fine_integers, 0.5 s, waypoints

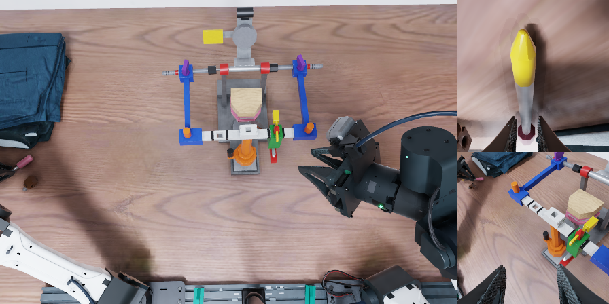R 208 -77 313, 48 71 -51, 76 -63 -16, 36. L 290 579 14, 36 -43 -83, 77 64 1, 14. Camera 22 55 891, 33 0 -94, -1 -100 0
20751,-7687,31313,-21589,-9053,-11146,3611,29034,57943,1431,11031,23320,-3268,1426

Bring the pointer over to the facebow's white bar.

20731,-7665,31297,-21587,-9062,-11136,3612,28857,58134,1418,11198,23488,-3278,1402
